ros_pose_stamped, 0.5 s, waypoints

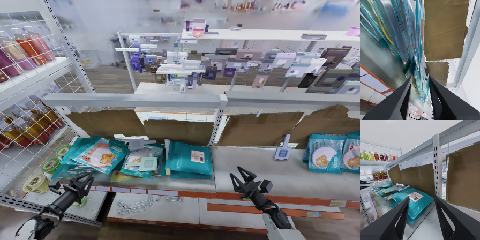R 397 -203 148, 78 57 25, 61 -79 -10, 55. L 386 483 118, 93 -26 -28, 22 -24 95, 36. Base. Camera 155 59 723, 71 0 -70, 0 -100 0
right_pose: {position: {x: 0.3968, y: -0.2025, z: 0.1485}, orientation: {x: -0.592, y: -0.159, z: -0.737, w: 0.285}}
right_gripper: {position: 0.0553}
left_pose: {position: {x: 0.3856, y: 0.4830, z: 0.1185}, orientation: {x: 0.676, y: 0.428, z: 0.403, w: 0.444}}
left_gripper: {position: 0.0358}
base: {forward: 0.0000, left: 0.0000, turn_left: 0.000}

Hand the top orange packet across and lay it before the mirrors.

right_pose: {position: {x: 0.3968, y: -0.2023, z: 0.1486}, orientation: {x: -0.592, y: -0.159, z: -0.737, w: 0.286}}
right_gripper: {position: 0.0556}
left_pose: {position: {x: 0.4337, y: 0.4673, z: 0.1113}, orientation: {x: 0.676, y: 0.426, z: 0.402, w: 0.447}}
left_gripper: {position: 0.0380}
